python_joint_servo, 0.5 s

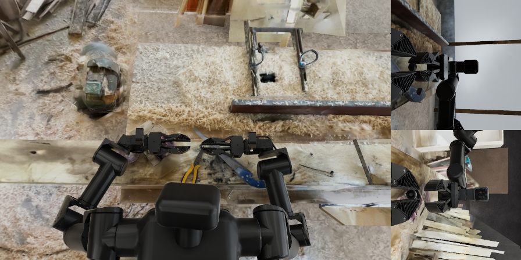R joints 5 -26 4 -110 -23 7 77, 342 -60 127, 3 100 -5, 100 -3 1, 14. L joints -5 38 -22 -110 32 3 -61, 348 7 141, 0 -100 -4, -100 1 -2, 23. Camera 11 -5 1263, 33 -2 -94, 0 -100 2
right.servo_j([0.080, -0.453, 0.066, -1.913, -0.397, 0.123, 1.351])
right.gripper.move(0.014)
left.servo_j([-0.091, 0.661, -0.391, -1.915, 0.559, 0.054, -1.064])
left.gripper.move(0.023)

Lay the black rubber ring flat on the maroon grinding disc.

right.servo_j([0.044, -0.413, 0.100, -1.859, -0.409, 0.098, 1.364])
right.gripper.move(0.000)
left.servo_j([-0.088, 0.612, -0.422, -1.896, 0.545, 0.046, -1.041])
